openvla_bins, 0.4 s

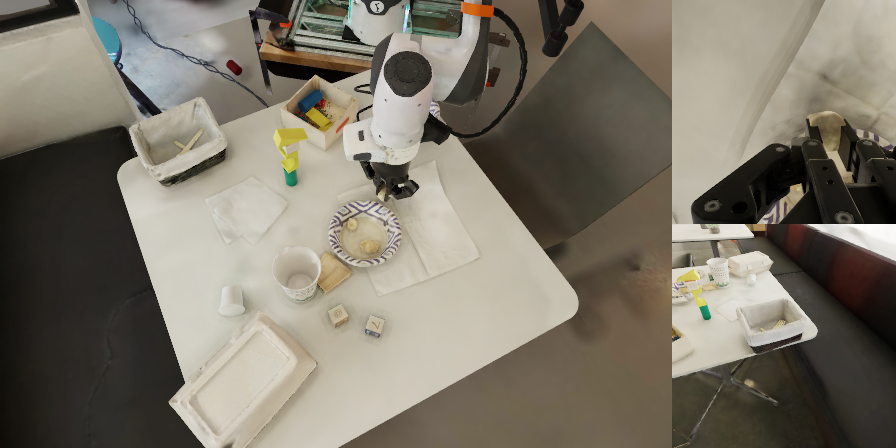R 101 -65 956, 0 44 90, 75 59 -28, 18. Camera 890, 0 -45 -89

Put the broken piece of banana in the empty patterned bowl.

141 95 144 128 130 132 54
